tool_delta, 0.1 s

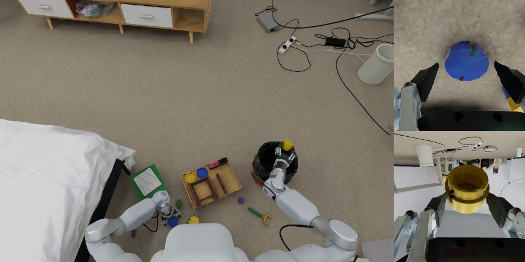R 496 1186 588, 45 13 88, -88 -7 46, 60. L -172 1544 233, 13 97 -23, 87 0 50, 85. Camera 1562, -1 87 50, 100 1 0

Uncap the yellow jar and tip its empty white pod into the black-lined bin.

R500503492501504503459 L499500494500500500501
